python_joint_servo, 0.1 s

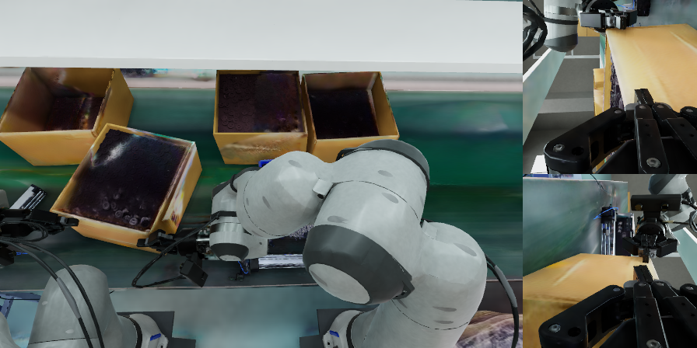R joints 41 22 16 -139 146 120 -80, 234 282 140, 4 98 -17, 6 17 98, 0. L joints 95 39 -36 -121 -23 82 61, 290 475 152, 6 -99 -11, -2 11 -99, 0. Camera -8 -11 942, 50 -4 -87, -2 -100 3
right.servo_j([0.720, 0.389, 0.286, -2.421, 2.549, 2.090, -1.396])
right.gripper.move(0.000)
left.servo_j([1.653, 0.685, -0.628, -2.115, -0.400, 1.434, 1.057])
left.gripper.move(0.000)

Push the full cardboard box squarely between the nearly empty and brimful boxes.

right.servo_j([0.722, 0.387, 0.283, -2.424, 2.549, 2.087, -1.394])
left.servo_j([1.651, 0.684, -0.626, -2.114, -0.401, 1.434, 1.057])
